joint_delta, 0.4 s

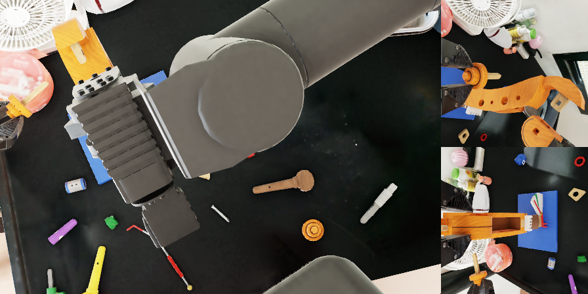R joints -110 -26 89 -120 12 6 90, 405 51 337, 48 4 -88, -1 100 4, 32. L joints -46 72 -43 -107 54 27 -51, 478 191 241, 24 -83 -51, -95 -30 4, 24. Camera 190 1 928, 16 -8 -98, -46 -89 0

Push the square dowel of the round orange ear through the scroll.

R446533545548482497481468 L404421506567426542329476
